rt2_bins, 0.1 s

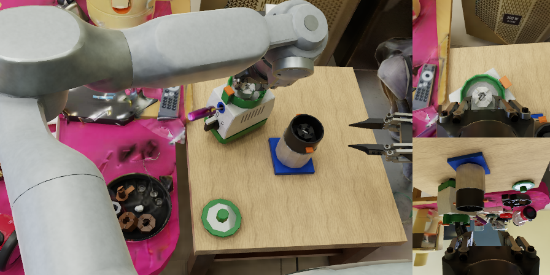R 410 -209 184, 26 90 -34, -96 28 0, 45. L 552 -27 139, 38 -2 -93, -5 -100 0, 35. Camera 3 205 869, 50 -16 -85, -9 -99 14

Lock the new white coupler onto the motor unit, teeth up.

0 128 128 128 128 128 128 133 128 128 126 128 128 128 255
